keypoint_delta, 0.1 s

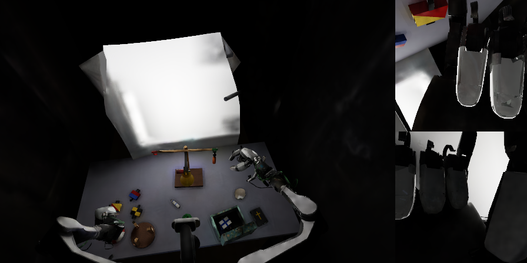R 162 986 617, -99 17 4, -5 -3 -100, 38, tips 43 99 67, 46 35 74, 27 72 3, 40 72 -13, 54 69 -27. L -490 1134 341, 0 100 0, -72 0 70, 49, tips 29 -100 69, 26 -25 72, 28 -67 7, 43 -64 -4, 59 -60 -15. Camera 1175, -2 76 65, 100 3 0

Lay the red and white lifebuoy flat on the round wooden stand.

R500500500500500505500500495t500500500i500500500 L495503500501500494496500502t500499500i500500500
